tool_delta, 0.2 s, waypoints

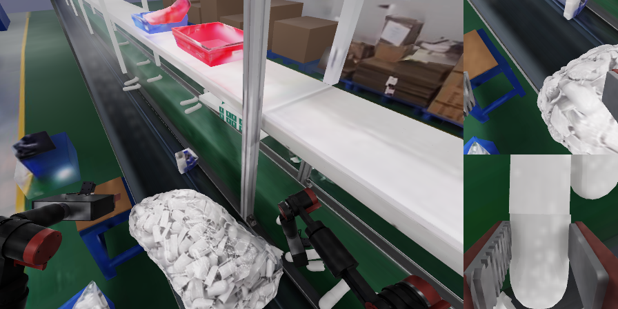R 227 795 366, 30 95 3, 12 0 -99, 31. L -383 517 410, 1 65 76, 100 1 -2, 70. Base. Camera 828, -1 66 76, 100 1 0

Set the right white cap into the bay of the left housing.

R500500499500500500495 L500500500 B500500500
